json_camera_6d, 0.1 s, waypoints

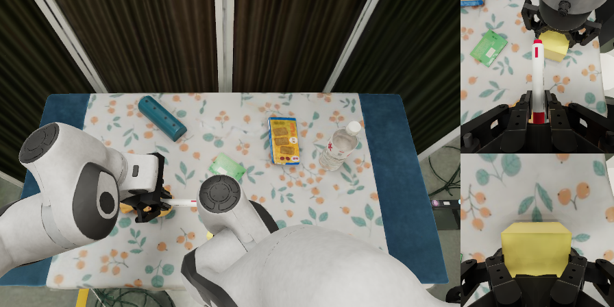R -14 196 814, 1 40 92, -33 87 -37, 64. L -152 107 720, 35 38 86, -2 92 -40, 16. Camera 876, 0 -40 -92
{"right": {"position": [-0.014, 0.196, 0.814], "rotation": [0.943, 0.299, -0.143, -0.332, 0.866, -0.374], "gripper": 0.064}, "left": {"position": [-0.152, 0.107, 0.720], "rotation": [0.936, -0.126, -0.329, -0.016, 0.918, -0.397], "gripper": 0.016}}

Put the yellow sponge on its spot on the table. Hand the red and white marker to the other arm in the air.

{"right": {"position": [-0.013, 0.197, 0.817], "rotation": [0.944, 0.305, -0.128, -0.330, 0.866, -0.375], "gripper": 0.085}, "left": {"position": [-0.149, 0.105, 0.718], "rotation": [0.937, -0.129, -0.325, -0.014, 0.915, -0.403], "gripper": 0.000}}
